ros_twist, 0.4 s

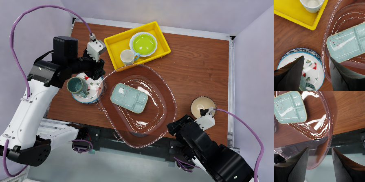R 114 -168 212, 43 22 -88, -42 -81 -41, 44. L 334 202 228, 50 -42 -76, -59 -80 6, 48. Camera 134 -12 794, 20 5 -98, 15 -99 -2

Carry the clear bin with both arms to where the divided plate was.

right_twist: {linear: {x: 0.000, y: 0.000, z: 0.000}, angular: {x: 0.00, y: -0.01, z: -0.01}}
right_gripper: {position: 0.043}
left_twist: {linear: {x: 0.004, y: -0.001, z: -0.030}, angular: {x: 0.02, y: 0.05, z: -0.05}}
left_gripper: {position: 0.046}
